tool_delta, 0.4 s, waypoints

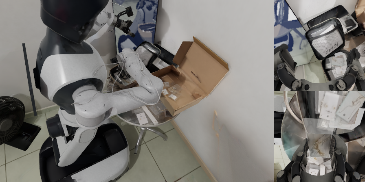R -95 920 814, -14 96 23, 83 -1 55, 51. L -29 712 1066, 80 58 16, 20 -1 -98, 120. Camera 1032, 0 80 60, 100 0 0

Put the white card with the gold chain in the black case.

R573531528501505497489
